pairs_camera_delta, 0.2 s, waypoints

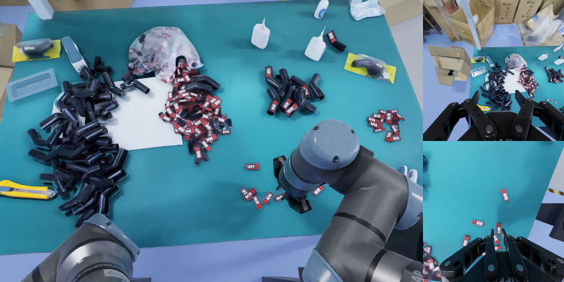R 176 125 727, -1 40 92, 36 86 -37, 23. L -375 -141 425, 1 -9 100, 100 -3 -1, 88. Camera 752, 1 -39 -92

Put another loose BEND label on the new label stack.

R: position x=+3 y=+4 z=-1 rotation rx=+0.0 ry=-0.4 rz=-1.0
